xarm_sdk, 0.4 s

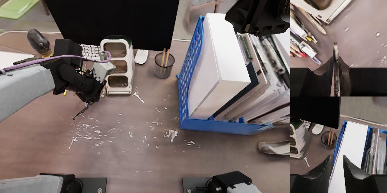R 318 -173 405, 93 17 -34, 18 -98 0, 20. L 312 188 74, 33 -28 -90, -68 -73 -3, 9. Camera 55 -1 557, 48 0 -88, 0 -100 0
right.set_servo_cartesian([317.7, -173.1, 404.9, 179.6, -70.3, 10.6])
right.set_gripper_position(199)
left.set_servo_cartesian([311.9, 187.5, 74.3, -178.3, -25.5, -43.7])
left.set_gripper_position(84)

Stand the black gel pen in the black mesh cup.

right.set_servo_cartesian([317.5, -173.0, 405.0, 179.6, -70.4, 10.5])
right.set_gripper_position(206)
left.set_servo_cartesian([361.1, 103.5, 142.6, -170.9, -46.5, -44.2])
left.set_gripper_position(0)
